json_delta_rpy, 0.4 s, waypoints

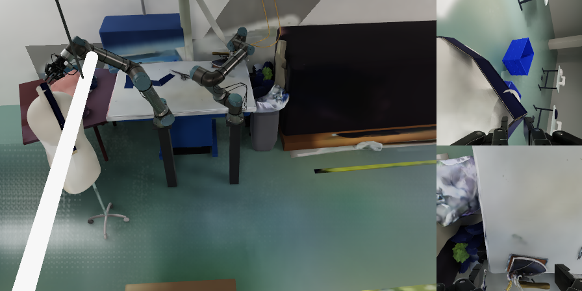R 379 -368 413, 48 3 -88, -1 100 2, 88. L -462 879 776, -54 66 -52, -32 40 86, 23. Camera -2348 -106 2011, 71 -2 -70, -4 -100 -2

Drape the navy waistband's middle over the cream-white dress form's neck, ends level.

{"left": {"position": {"x": 9.5, "y": -11.2, "z": 9.9}, "grip": 0.34}}
